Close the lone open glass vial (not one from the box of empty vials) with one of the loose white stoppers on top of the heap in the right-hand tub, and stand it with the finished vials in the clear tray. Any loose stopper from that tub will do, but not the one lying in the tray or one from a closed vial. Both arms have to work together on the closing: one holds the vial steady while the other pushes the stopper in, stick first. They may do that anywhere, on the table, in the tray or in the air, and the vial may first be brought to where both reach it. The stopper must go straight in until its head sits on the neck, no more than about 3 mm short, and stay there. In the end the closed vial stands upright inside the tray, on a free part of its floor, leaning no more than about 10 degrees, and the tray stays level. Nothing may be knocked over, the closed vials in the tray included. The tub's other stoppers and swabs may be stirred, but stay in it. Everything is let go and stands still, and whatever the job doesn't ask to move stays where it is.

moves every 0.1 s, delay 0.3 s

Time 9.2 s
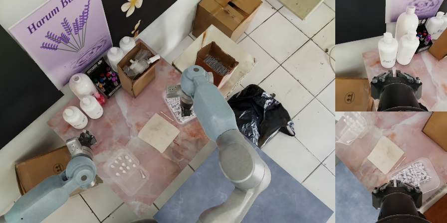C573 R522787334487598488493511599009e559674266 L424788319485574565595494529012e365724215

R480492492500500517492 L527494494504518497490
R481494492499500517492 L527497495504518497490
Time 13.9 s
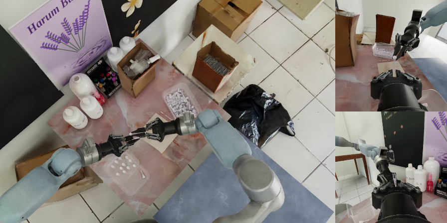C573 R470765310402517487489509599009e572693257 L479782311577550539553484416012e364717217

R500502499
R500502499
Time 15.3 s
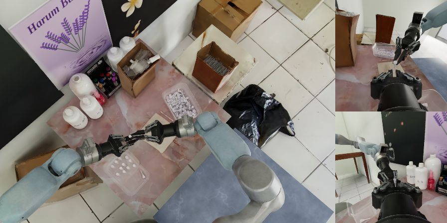C573 R470768309403519488490510599009e572693257 L479782311577550539553484416012e364717217

R502505500
R502505501
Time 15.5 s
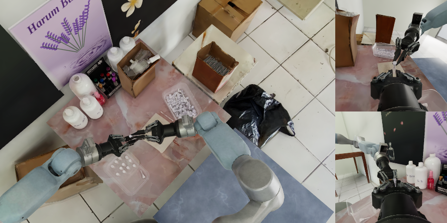C573 R471769309403519488490510599009e572694257 L479782311577550539553484416012e364717217

R502506501
R502506501
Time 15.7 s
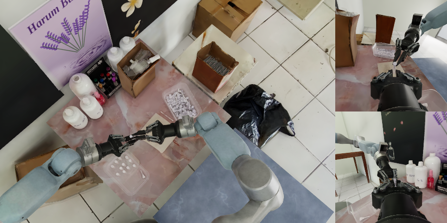C573 R471770309403519488490510599009e572694258 L479782311577550539553484416012e364717217

R502505500
R502504500
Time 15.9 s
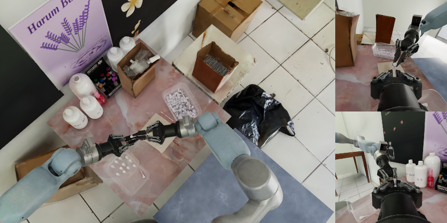C573 R471771309403519488490510599009e571694258 L479782311577550539553484416012e364717217

R501504500
R502504500
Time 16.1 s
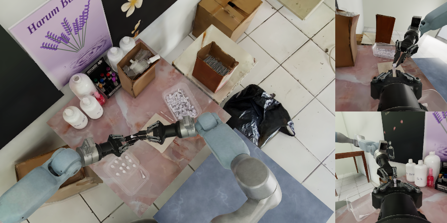C573 R472772309403519488490510599009e571695258 L479782311577550539553484416012e364717217

R502504500
R502505501
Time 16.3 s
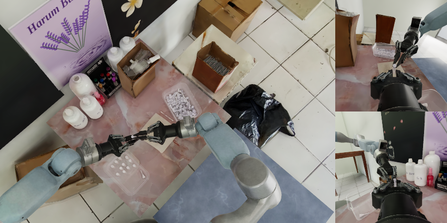C573 R472772309403519488490510599009e570695259 L479782311577550539553484416012e364717217

R502505500
R502504500
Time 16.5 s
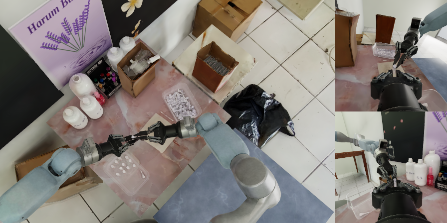C573 R472773309402519488490510599009e570695259 L479782311577551539553484416012e364717217

R502503500
R501503500
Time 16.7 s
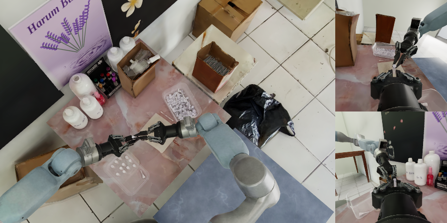C573 R472774309402518488490509599009e570696259 L479782311577551539553484416012e364717217

R501503500
R501502500 L501498501
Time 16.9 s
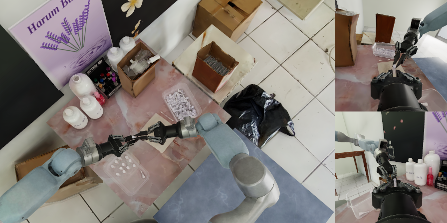C573 R472774309402518488490509599009e570696259 L479782311577551539553484416012e364717217

R502502500 L501498501
R502502500
R501502500
R501502500500500499514
R501502500500500499510
R501502500500500499508
R501502500
hold
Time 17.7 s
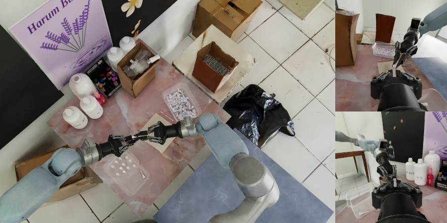C573 R472774309402518488489509599017e570696259 L479782312577551539553484417012e364717217

hold
hold
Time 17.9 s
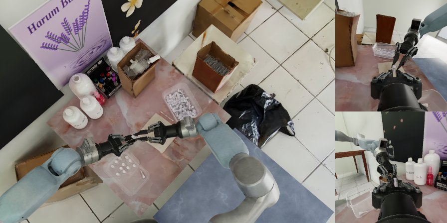C573 R473774309403519488490509599018e570696259 L479782312577551539553484417012e364717217

R508496501
R515490502
R525485504
R530482506 L497503500
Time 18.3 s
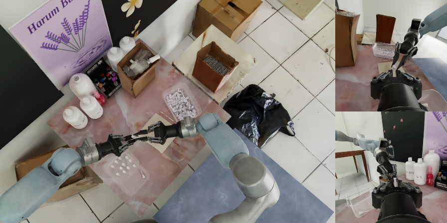C573 R474774309403519488489510599018e570695259 L479781311577550539553484416012e364717217

R519486507 L498503500
R518485508 L497502491499498503490
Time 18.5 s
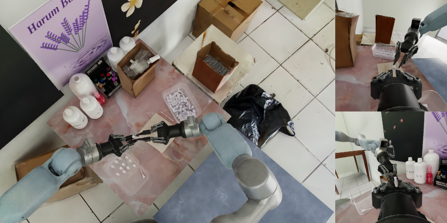C573 R479772309403520487489510599018e572695257 L480781311577550539552484416012e364716217

R524482505 L497502481498496506490
R528483509 L500500478498497506490
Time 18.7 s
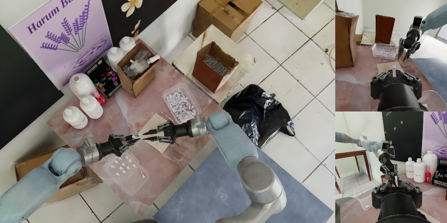C573 R484770310403521488490510599018e574694255 L480781311577550539552484416012e364716217

R522485508 L502499471498496507490e489500490
R518485506 L498500465498493510490e488499490
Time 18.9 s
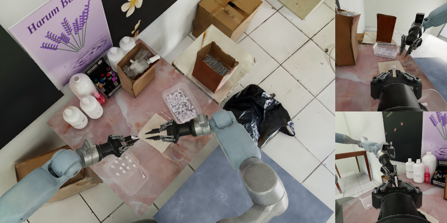C573 R489768310403520487489511599018e576693253 L478782309573554541557485419012e362716216

R515487506 L503498465498495507490
R507492505 L505498463497496508490
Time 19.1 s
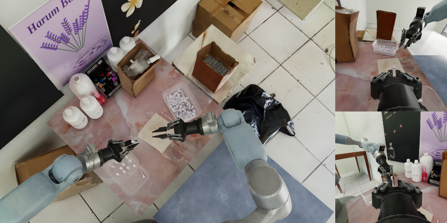C573 R493766311403520487489511599018e577693251 L477783305568559543560488421012e360715214

R500494504 L498499464497494510490e497486502
R498495502 L502497466498496508490e499481505
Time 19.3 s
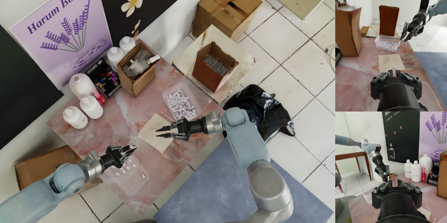C573 R497764311403520487489511599018e578693251 L478782297563563545564490424012e358715212

R498495502 L500502468499496509490
R498495502 L499506469498495509490
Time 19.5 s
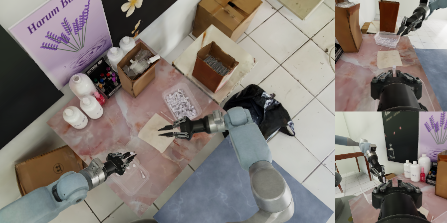C573 R498764312403520488490510599018e578693250 L476783291555569547570493429012e357713212

R498495502 L503505474498498505490e506484509
R499496502 L504511485499500502490e506482510
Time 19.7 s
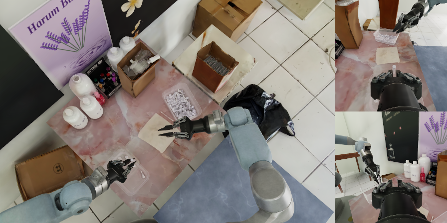C573 R498764312403520488490510599018e578693250 L475783287549572549573497432012e357711213

R500498501 L498515494500499503490
L498517494
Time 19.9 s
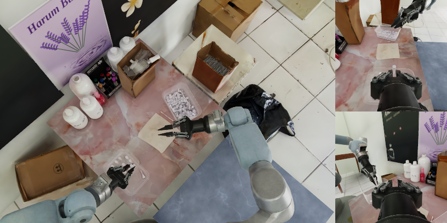C573 R497763312403520488490510599018e578693250 L476784280546575548574498433012e358709215

L500511496
L500511498e504492505
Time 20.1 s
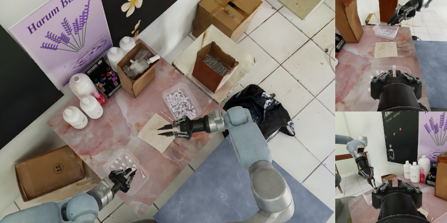C573 R497763312403520488490510599018e578693250 L476786279543576549575500434012e359707216

L500510500e505489506
L498509500
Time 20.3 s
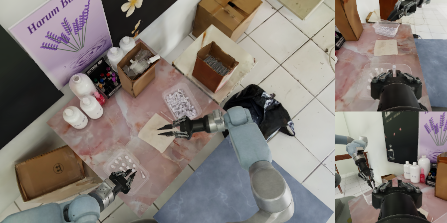C573 R497763312403519488490510599018e578693250 L476788278543576548575500434012e360707216

L498508500
L500507500
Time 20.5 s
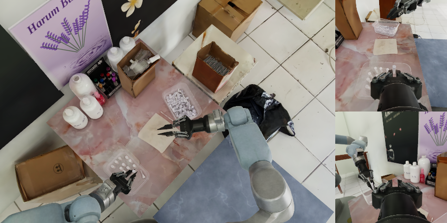C573 R497762312403519488490510599018e578693250 L476790278543576549575499434012e360706217

L500508499
L500509499
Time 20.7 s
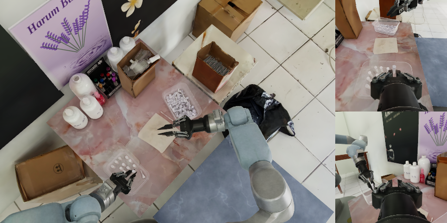C573 R497762312403519488490510599018e578693250 L475791279543576549575500434012e361705218

L500506499
L501504499e503498502
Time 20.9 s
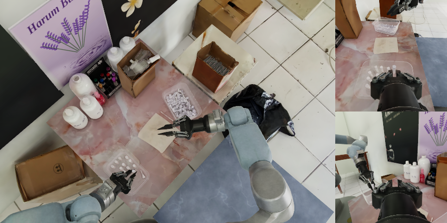C573 R497762312403519488490510599018e578693250 L476792279543576549575500434012e361706218

L501502499
hold
